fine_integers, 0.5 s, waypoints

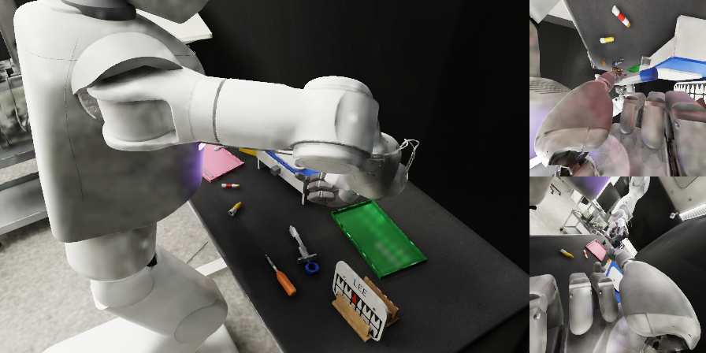R 348 -149 193, -58 82 1, -4 -4 100, 23, tips -48 -78 195, -47 -109 196, -30 -74 98, -9 -79 96, 11 -86 85. L 293 121 153, 12 -62 -78, 84 -35 41, 14, tips -46 84 193, -47 108 195, -25 80 101, -5 81 94, 14 86 83. Camera -126 -782 819, 40 66 -63, 86 -52 0
34843,-14855,19327,6527,-18598,-19129,2293,-4837,-7820,19548,-4664,-10897,19571,-2997,-7402,9808,-899,-7947,9570,1097,-8623,8458,29299,12128,15315,21496,12506,-2913,1363,-4591,8357,19270,-4742,10816,19527,-2514,7979,10099,-460,8139,9366,1360,8612,8315

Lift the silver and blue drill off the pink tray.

28893,-2844,19258,605,-12766,-23329,2169,-4837,-7820,19549,-4665,-10899,19571,-2997,-7402,9808,-900,-7949,9568,1097,-8623,8458,29789,6445,20743,22263,7156,-1613,0,-4591,8356,19270,-4742,10817,19528,-2514,7980,10099,-460,8138,9366,1360,8612,8315
